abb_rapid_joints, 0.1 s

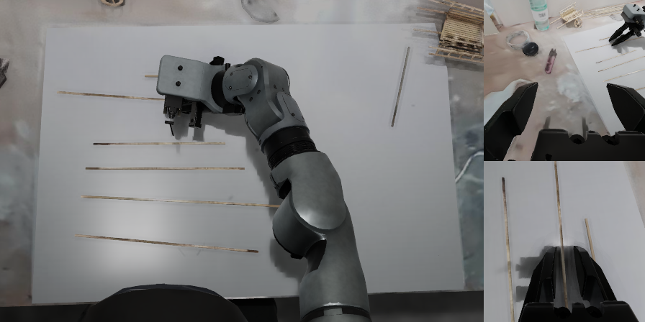R joints -78 -13 60 72 23 0 58, 352 12 12, 7 62 -78, 99 -11 0, 19. L joints 14 38 75 -51 -14 77 -84, 156 281 181, 77 -30 -57, -34 -94 3, 82. Camera 143 13 848, 14 -12 -98, 2 -99 12
T_ROB_R: MoveAbsJ [-78.4,-12.5,60.2,71.7,23.0,0.1,57.7], vmax, fine, tool0;
T_ROB_R: g_MoveTo 18.7;
T_ROB_L: MoveAbsJ [14.0,37.7,75.4,-51.1,-14.2,77.0,-84.4], vmax, fine, tool0;
T_ROB_L: g_MoveTo 81.8;

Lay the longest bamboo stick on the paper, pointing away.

T_ROB_R: MoveAbsJ [-77.8,-12.9,60.4,70.8,22.9,1.2,57.5], vmax, fine, tool0;
T_ROB_R: g_MoveTo 0.0;
